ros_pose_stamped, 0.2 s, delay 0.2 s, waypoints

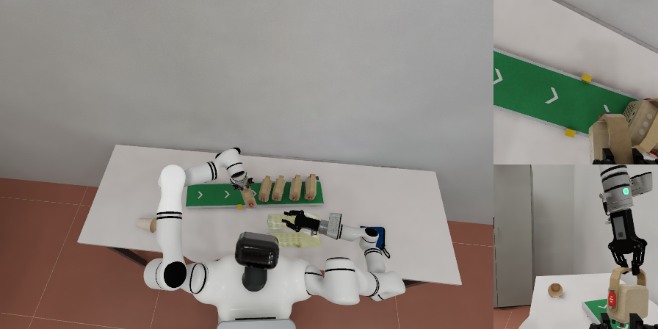R 275 -132 248, 31 94 -13, 95 -31 2, 26. L 408 41 258, 21 -6 -98, 33 -93 13, 22. Camera -120 2 1398, 49 2 -87, 1 -100 -2
right_pose: {position: {x: 0.2750, y: -0.1322, z: 0.2479}, orientation: {x: -0.604, y: -0.446, z: -0.537, w: 0.383}}
right_gripper: {position: 0.0262}
left_pose: {position: {x: 0.4077, y: 0.0414, z: 0.2575}, orientation: {x: 0.978, y: 0.175, z: 0.099, w: 0.050}}
left_gripper: {position: 0.0219}

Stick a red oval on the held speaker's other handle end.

right_pose: {position: {x: 0.2723, y: -0.1362, z: 0.2471}, orientation: {x: -0.596, y: -0.437, z: -0.547, w: 0.393}}
right_gripper: {position: 0.0269}
left_pose: {position: {x: 0.4175, y: 0.0345, z: 0.2472}, orientation: {x: 0.987, y: 0.095, z: 0.121, w: 0.047}}
left_gripper: {position: 0.0004}
